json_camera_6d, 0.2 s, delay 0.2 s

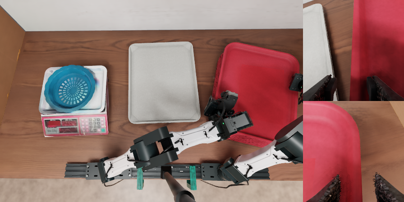R 657 -103 848, 32 -44 84, 95 20 -25, 32. L 280 -5 829, 11 -62 77, 95 31 11, 32. Camera 916, -2 -31 -95
{"right": {"position": [0.657, -0.103, 0.848], "rotation": [0.062, -0.876, -0.479, 0.947, 0.204, -0.250], "gripper": 0.032}, "left": {"position": [0.280, -0.005, 0.829], "rotation": [0.308, -0.720, -0.622, 0.945, 0.307, 0.113], "gripper": 0.032}}

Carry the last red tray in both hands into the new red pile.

{"right": {"position": [0.653, -0.118, 0.770], "rotation": [0.040, -0.849, -0.527, 0.942, 0.208, -0.263], "gripper": 0.064}, "left": {"position": [0.260, -0.028, 0.762], "rotation": [0.269, -0.719, -0.640, 0.954, 0.292, 0.074], "gripper": 0.063}}
